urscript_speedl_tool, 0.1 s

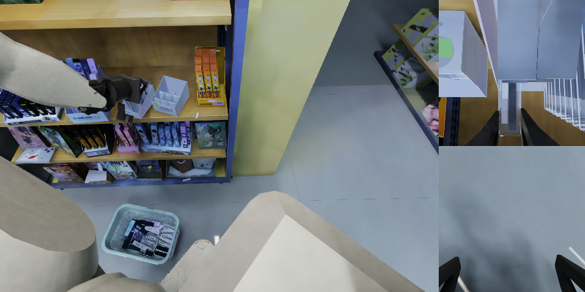R 553 1104 11, 55 63 55, 78 -13 -62, 89. L -254 490 549, 28 53 80, -94 1 33, 20. Base. Head 40 58. Camera 1156, 0 84 54, 100 0 0

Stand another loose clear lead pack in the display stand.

speedl(in_tool([0.000, 0.000, 0.000, 0.00, 0.00, 0.00]), a=5) # right
rq_move(3) # right
speedl(in_tool([0.018, 0.003, 0.012, 0.00, 0.00, 0.00]), a=5) # left
rq_move(233) # left
set_base([0.000, 0.000, 0.00])
set_head([0.00, 0.00])
